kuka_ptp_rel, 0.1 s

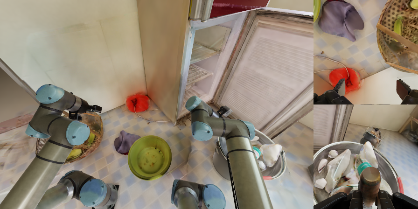R joints 82 -120 116 -81 -144 -111, 250 -428 395, -17 -79 -59, -92 -9 39, 19. L joints 73 -126 112 -103 -81 -16, 375 380 421, 48 3 -88, -4 100 1, 88. Camera -86 -47 967, 69 5 -72, 4 -100 -2

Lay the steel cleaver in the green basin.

R: PTP_REL {A1 0.00, A2 0.09, A3 -1.26, A4 1.10, A5 0.00, A6 0.01}
R: GRIP(0.0)
